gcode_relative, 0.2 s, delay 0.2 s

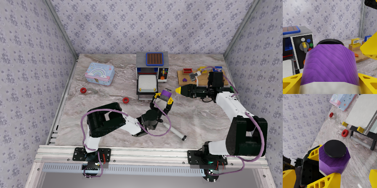R 293 -156 199, 22 94 -27, 48 -34 -81, 83. L 277 -84 160, 90 -43 3, -43 -90 -3, 52. Camera -167 13 906, 53 4 -85, 3 -100 -2

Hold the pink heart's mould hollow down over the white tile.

T1 G91 G1 X0.0 Y0.0 Z0.0 A0.0 B0.0 C0.0 S83.5
T2 G91 G1 X0.4 Y-0.4 Z-0.5 A0.1 B-0.1 C-0.1 S40.3
